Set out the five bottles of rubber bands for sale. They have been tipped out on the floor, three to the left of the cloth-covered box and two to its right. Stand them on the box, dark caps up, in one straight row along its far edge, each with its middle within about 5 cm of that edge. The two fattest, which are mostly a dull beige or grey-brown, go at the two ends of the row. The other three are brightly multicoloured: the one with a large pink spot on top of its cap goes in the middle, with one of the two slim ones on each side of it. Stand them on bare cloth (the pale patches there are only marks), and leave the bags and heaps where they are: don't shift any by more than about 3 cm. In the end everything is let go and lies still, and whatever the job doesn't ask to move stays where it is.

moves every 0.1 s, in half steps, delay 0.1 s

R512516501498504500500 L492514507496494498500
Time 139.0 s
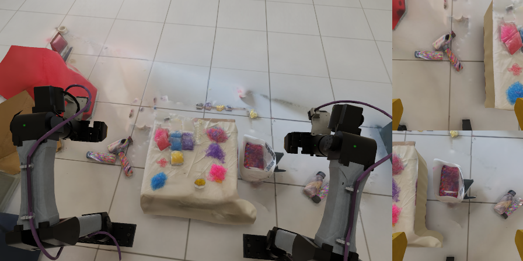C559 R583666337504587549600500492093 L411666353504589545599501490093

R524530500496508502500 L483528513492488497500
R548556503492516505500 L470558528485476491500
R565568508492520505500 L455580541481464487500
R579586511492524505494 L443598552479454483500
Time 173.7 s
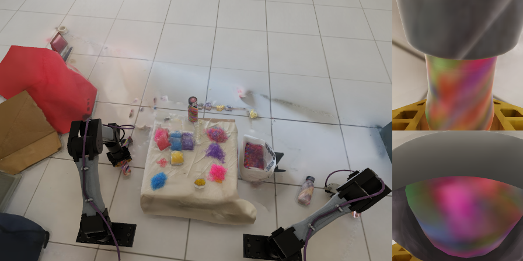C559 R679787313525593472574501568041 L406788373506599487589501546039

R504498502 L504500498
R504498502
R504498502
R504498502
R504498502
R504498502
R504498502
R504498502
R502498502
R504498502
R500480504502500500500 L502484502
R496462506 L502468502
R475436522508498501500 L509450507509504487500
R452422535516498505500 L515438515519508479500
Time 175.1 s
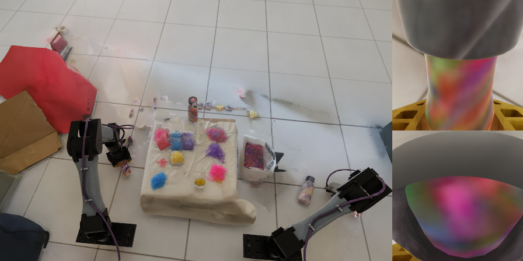C559 R679785313525593472574501568041 L406787372506599486589501546039

R421418551523500511500 L523440521528514466500
R399424573531500516500 L526448528537516459500
R383432584535500520500 L529456538545518457500
R375436584536502524500 L531458548551522459500
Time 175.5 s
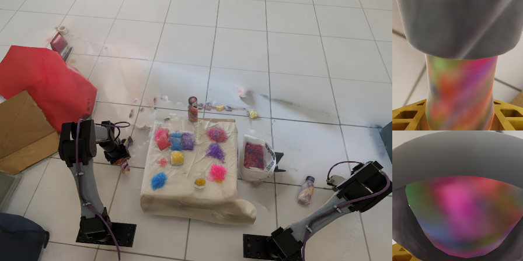C559 R671768319525595481572495569041 L409776372519598495590484540039

R377438582536504526500 L534454558558524460500
R377438580536504526500 L534446564564524462500
R373440578536504528500 L532438566568522461500
R371440577536504530500 L531432568570522463500
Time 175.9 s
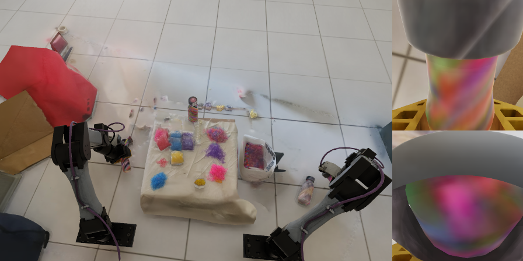C559 R656755331518598497571489569041 L414771374537592511589462526039

R369440579534506532500 L527422572572520465500
R369440579534506534500 L527412576574520467500
R367440579534506534500 L525398579576520469500
R365442575534504534500 L523386579578520469500
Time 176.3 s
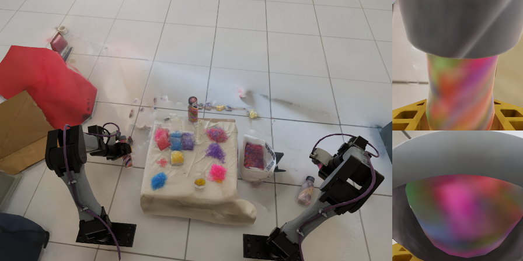C559 R640744343510599513571484568041 L418763378551581529583444508039

R363442575534504536500 L521374581578520471500
R365442577534504536500 L521364581578518471500
R365442579534504536500 L521358581577520475500
R365442579534504536500 L521354577573520477500
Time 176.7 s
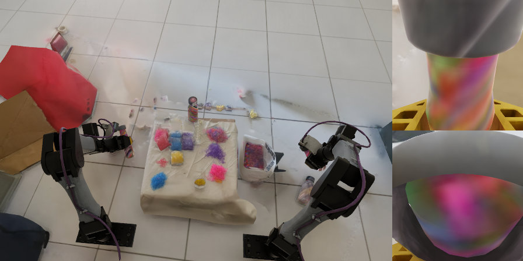C559 R622733354500596528572480566041 L421749387563563546575436485039

R365442581536502536500 L521352577569518481500
R367442585538502536500 L521350579565518484500
R372440593542500535500 L523346583565518488500
R374438600546500535500 L526340588568518492500
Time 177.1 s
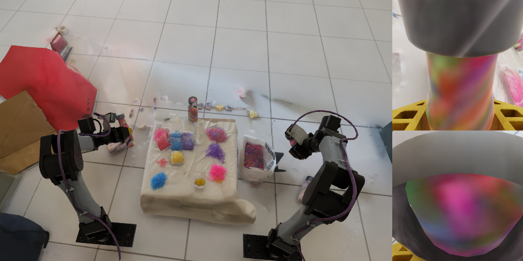C559 R605725361490592538574481565041 L423736393569548555570436468039

R377436606548498535500 L536338588568520496500
R375432608550496535500 L544338583568520498500
R375430612553494537500 L551342579568520500500
R375428612553492537500 L557346574568520502500
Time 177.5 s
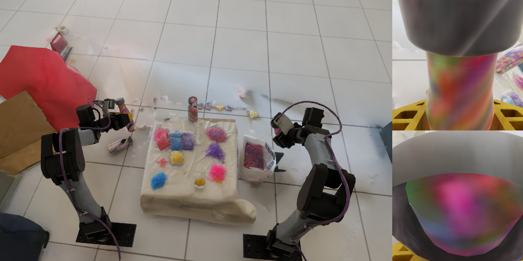C559 R585718375478581554575479563041 L427718405573532561566445449039

R373426615555490539500 L573358567570522503500
R371428615555488539500 L586372560571522505500
R367436615553486541500 L603404545567524508500
R365448613549482541500 L613434535563524508500
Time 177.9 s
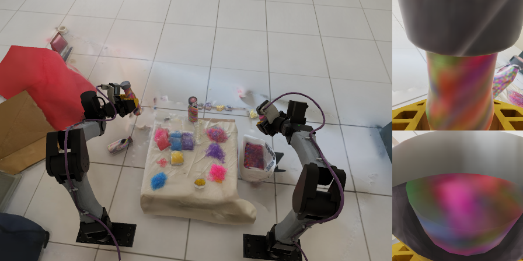C559 R567709388466565568575475561041 L437700414578517560562463431039

R359462607543476543500 L616470524557522510500
R354458602541472543500 L613492519555520512500
R347454586537466544500 L611502513553518513500
R338452571533458544500 L609506511553516513500
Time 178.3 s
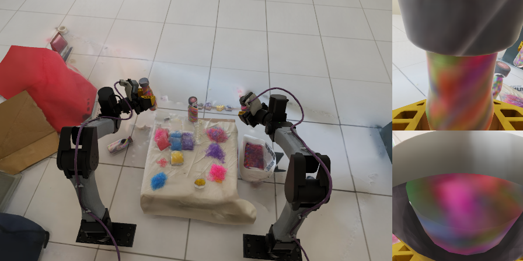C559 R548708401452550572573479565041 L457697414586511550551479417039

R335472547521450541500 L605514509551514511500
R333494525508444538500 L603524507547514511500
R352528508498446532500 L585540510539510509500
R369552497492450527500 L571550513532508506500
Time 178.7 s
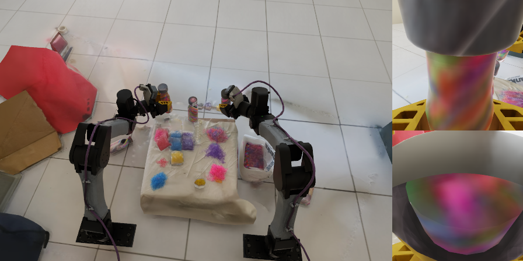C559 R526706408432538562562486577041 L474703411590510542542494410039

R409574494487464521500 L543554519524502504500
R440582496487474515500 L524554523518500503500
R462574498489482513500 L511540521516498501500
R472562504493486511500 L509528521514498499500
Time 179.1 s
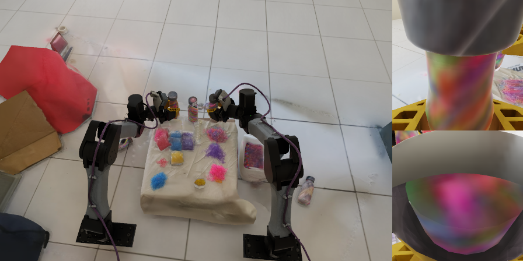C559 R515715406422538549552496586041 L480713410591514538539496408039

R474540504497488510500 L509512521516498497500
R474524504501490510500 L509502519518498497500
R476516502501490510500 L509496519520498495500
R476514502501490512500 L509492519520500495500
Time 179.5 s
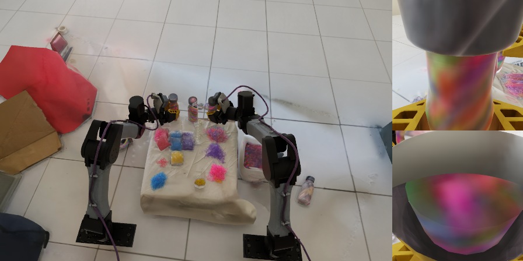C559 R515720406421540547551499586041 L480717411591515538540495408039

R476516502503490510500 L509494517518500495500
R476514502503490510500 L509494517518500497500
R476516502503490510500 L509494517518500497500
R476514502503490510500 L509494517518500497500
R476516502503490510500 L509494517516498495500
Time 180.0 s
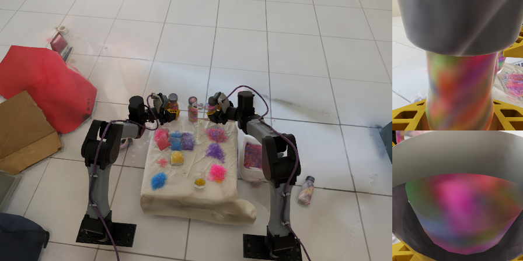C559 R515720406421540547551499586041 L480717411591515539540496408039

R476516502503490510500 L509494517516498495500
R476514502503490510500 L509494517516498495500
R476516502503490510500 L509494517518500495500
R476514502503490510500 L509494517518500495500
R476516502503490510500 L509494517516500495500
R476516502503490510500 L509494517516500497500
R476516502503490510500 L509496517516500497500
R476514502503490510500 L509496517516498495500
R476516502503490510500 L509496517516498495500
R478512503505490510500 L509496517516500495500
R478506503507492510500 L509496515516500497500
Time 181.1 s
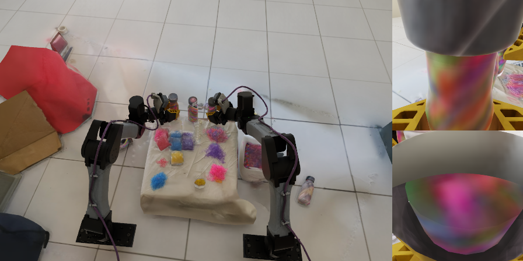C559 R514721406421540546550501586041 L480716411591514539540497408039

R478502505507492508500 L509496515516500497500
R480502505507492508500 L509496517516500495500
R480502505509492507500 L509496517516500495500
R480504505507492508500 L509496517516500495500
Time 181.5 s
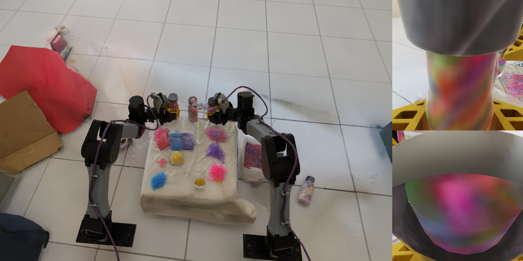C559 R514721406420540546550501587041 L480716411591514539540497408039

R480506503507492508500 L509496517516498497500
R480506505507492508500 L509496517516498497500
R480506505507492508500 L507496514514498497500
R480506505507492508500 L509492511514500495500
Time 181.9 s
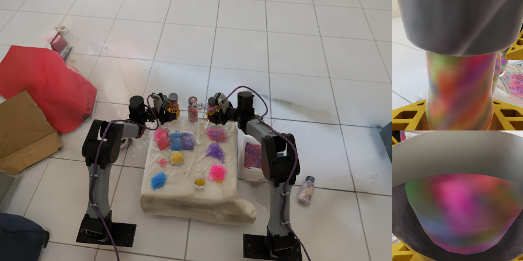C559 R514721406420539545550501587041 L480717412591514539540497408039

R480506505507492508500 L509492509514500495500
R478510505507494508500 L511492513514500497500
R476512506504494506500 L515492515514500497500
R478510507504496504500 L517492519514500497500
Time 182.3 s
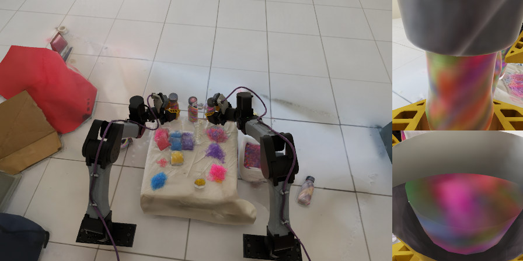C559 R513723406419538544548502587041 L480717412591514539540498408039

R483500509506496504500 L517496517512500497500
R485500509506498504500 L513504513510500497500
R485502509 L509512511508500497500
R483508509504500502500 L509514509506500498500
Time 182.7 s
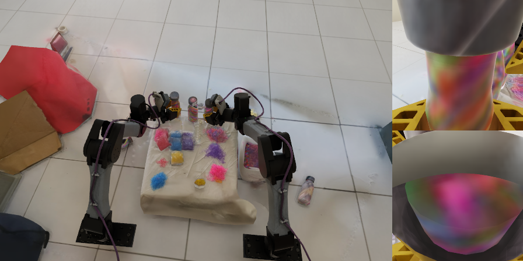C559 R511724407418538543547503588041 L482716413591513539539499408039

R485506509 L507512510506500498500
R489508509502500502500 L507512510506500498500
R495510510 L509512509506500498500
R499512510 L509514507506500498500
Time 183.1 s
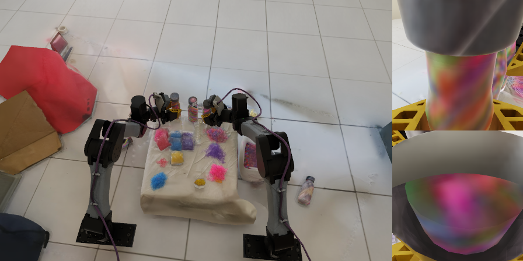C559 R509726406418538542547504588041 L482718413591514539539498408039

R499516508502502500500 L507518508506500498500
R498516506 L507518508506500498500
R500500500500500500500 L500500500500500500500
L500500500
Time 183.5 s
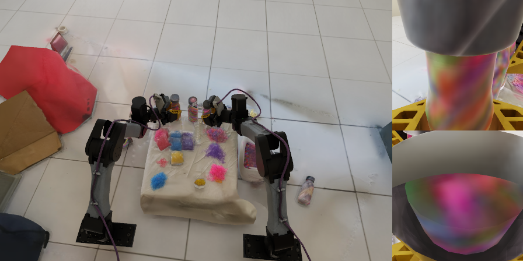C559 R509727407418539541547505588041 L482721413591515539540497408039

hold
hold
R500500500500500500529 L500498502500500500528
R500500500500500500529 L500498502500500500528
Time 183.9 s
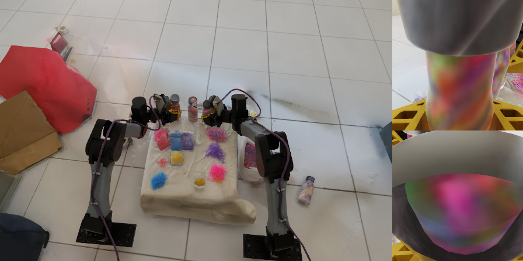C559 R509727407418539541547505588046 L482721413591515539540496408045

R500500500500500500518 L500496502502498500517
L500492502
L500490504
L500490502
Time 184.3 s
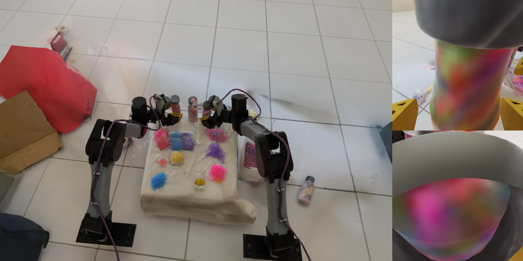C559 R509727407418539541547505588069 L482722413591516538540495408067

R516494493 L488488497
R531488484 L475486490
R562478468496504498500 L450484477
R587468450492510497500 L430474469506498502500
R614448436486526493500 L409456464507490510500
R624432432481538487500 L403448456505484518500
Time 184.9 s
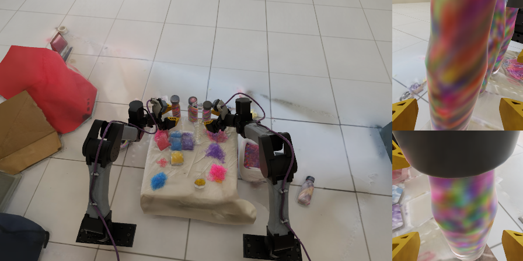C559 R516730401419542541549511586069 L475725409590520540542491410067

R623440426475550484500 L419454453502482526500
R624464428465558480500 L433470458498482532500
R633496425457562479500 L440492466490482537500
R643518422451566479500 L438510468485482539500
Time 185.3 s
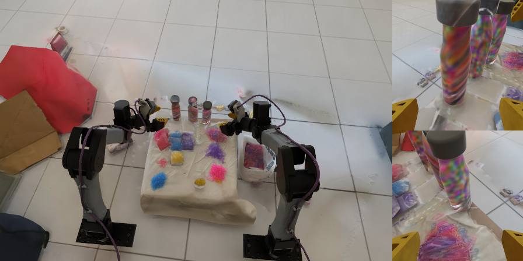C559 R532719391431551551566516573069 L464717402583530547550496414067

R651534422449564479500 L436518472481484541500
R653540420449560481500 L434520474479486541500
R651544424449552483506 L434516478479488539506
R649548420451548485506 L433504490480492537506
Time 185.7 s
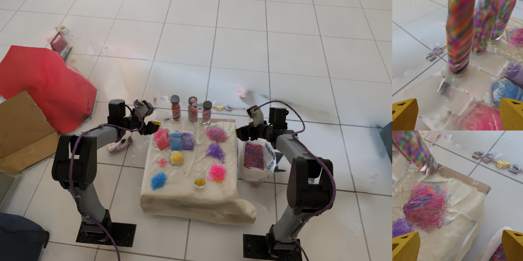C559 R552720382451568555585523547070 L456719397572550548557498418068

R645550418451542489506 L428494503482494537505
R641546421455538491500 L424492509482498535500
R639540423457534493500 L414508510478500537500
R638538429459530493500 L408530508472502538500
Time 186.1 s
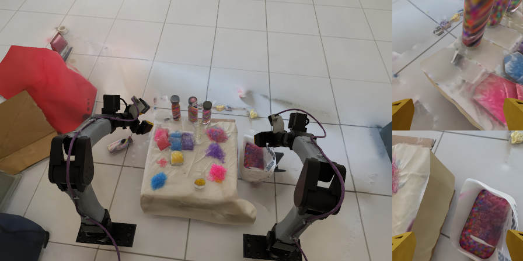C559 R574727373465580549594528520077 L446718398560566545559500419074

R636542431459526491505 L404570504467502540505
R633554423455526493505 L404606496463504541505
R629558415451524493505 L409622488461504541505
R626556412450524495500 L411616490465506540500
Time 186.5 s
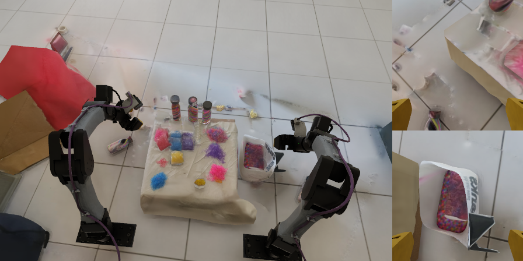C559 R596730367475587542596528499081 L433724401546581536559502419078

R622558410448524495500 L413606494469508540500
R618562404444524496500 L414602496473508540500
R605576397440524496506 L412604496471508540505
R599586393436524496506 L409608494469508540505
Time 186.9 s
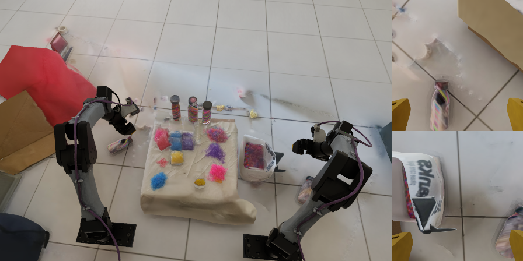C559 R618736360483594529595524479084 L421739402529593523556503417081

R585602390434526496505 L407608494467510542505
R577610391432528496500 L407606490465510542500
R557612394436526496500 L413602486467508540500
R546608401440524496500 L421598483468506538500
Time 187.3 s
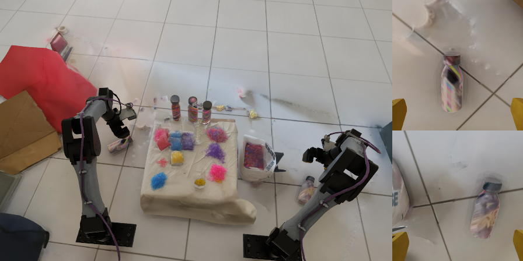C559 R633751351488599508591514462090 L409753404510599510552503414087

R526592412450520495500 L438588478472504530500
R517578423460516495500 L451580479477504522500
R506548437470510498500 L466558478483502513500
R505526452478506497500 L475538480486500507500
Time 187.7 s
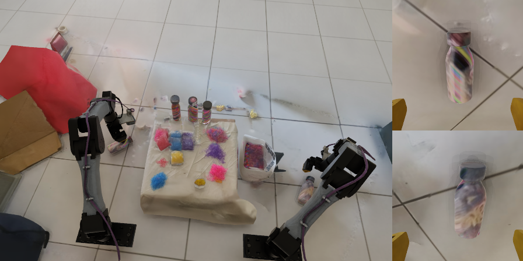C559 R637765344489599491588505453090 L402764404497600501549502413087

R505514460482504497500 L481526483490500503500
R504510464484504499500 L485522487492498503500
R504510464486504499500 L487524485492498501500
R502512466486502499500 L487524485492498501500
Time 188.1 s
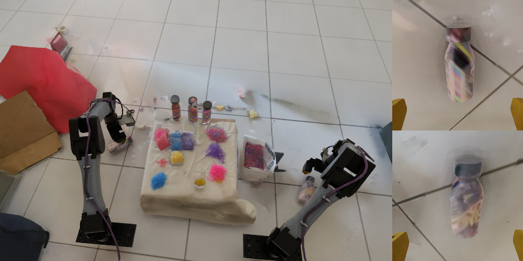C559 R637766343490599489587503452090 L401765403495600500548502412087

R502512466486502501500 L487524485492498501500
R502512464486502501500 L487524485492498501500
R502512464484502501500 L487524485492498501500
R502512464484502501500 L487524485492498501500
R500512464486502501500 L487524485492498501500
R498512462484502501500 L489524485492498501500
R498512462484502501500 L495520488492500501500
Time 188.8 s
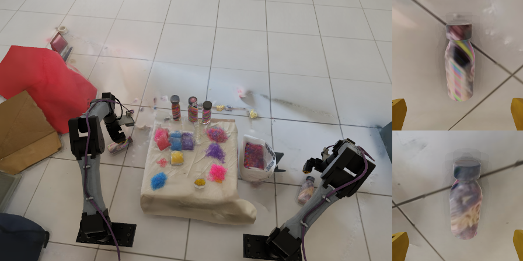C559 R638766344491599489587503451090 L400766403495600499549501413087

R498512462484502501500 L500510494
R498512462484502501500
R498512462484502501500
R496512464486502503500
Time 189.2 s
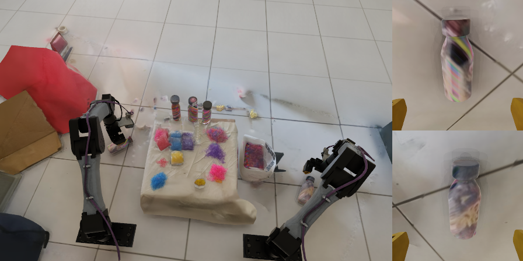C559 R638766343492599488587501451090 L399768402495600497549500413087

R492510468488502505500
R488506475490502505500
R487504479492500505500 L502502498
R485504481492500507500 L502504498
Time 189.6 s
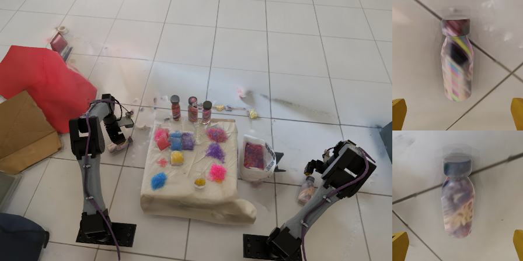C559 R639767341493599486587499450090 L399768402495600496549499413087

R485504481492500507500
R483504481492500507500
R485504481492500507500
R485504481492500507500
R483524479491500509500 L500520500496498506500
R480542475487502509500 L498540500491498515500
R478568469485502511500 L494566498487496521500
R480580471487502509500 L491582493484494525500
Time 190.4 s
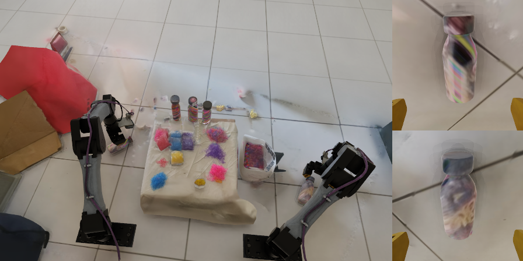C559 R638771339490598483587500450090 L398772403491599494549499413087

R489566481492502505500 L497568488485496523500
R497566488 L497566488489496519500
R501570490500502498500 L493564490493496516500
R501558490 L492546499499496512500
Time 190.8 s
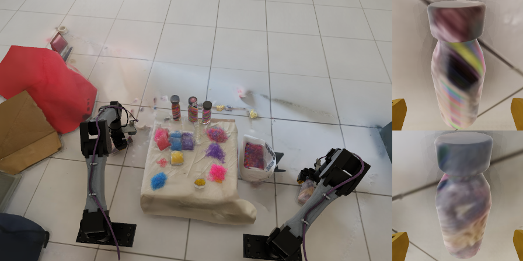C559 R635782336486596477586501450090 L396785401482597486549497413087

R495560486 L492548497501496508500
R497554488 L492548501502496506500
R497548490 L492544507506496506500
R495546486 L493544509506498506500
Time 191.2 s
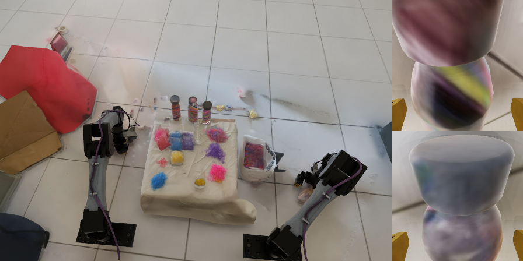C559 R635791334486596477586500449090 L395793398479596483550495413087

R493534486 L495528510506498504500
R493526488 L495518514508498503500
R493516490 L499514512506498502500
R493516490 L498514506506498502500
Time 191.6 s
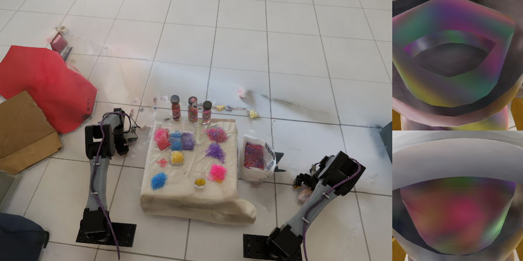C559 R635795334487597478586500449090 L395796398478596483550496413087

R493514490498498500495 L498514506506498502495
R493516490498498500495 L500514504504498502495
R493514490498498502491 L500514500502498502491
R491514491498500502491 L500514498502498502491
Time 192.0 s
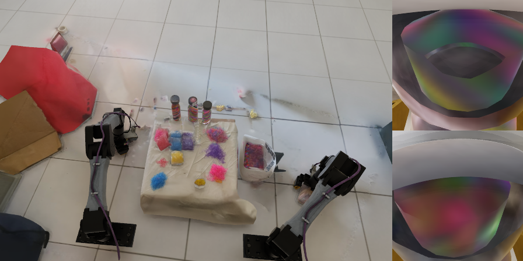C559 R635795334488597477586499449084 L394797400477596485549498413081

R489514493500500504491 L500512498502498502491
R489514493500500504491 L502512498502498500491
R488514493500500504491 L502512496500498500491
R488514493500500504491 L502512496500498500491
